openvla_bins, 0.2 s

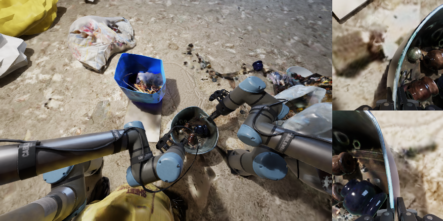R 274 52 677, -23 49 84, 77 -43 46, 9. L 77 199 616, 21 8 97, 62 -78 -7, 9. Camera 761, 0 -34 -94

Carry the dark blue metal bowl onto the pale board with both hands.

128 126 121 128 128 128 1 128 126 122 128 128 128 1
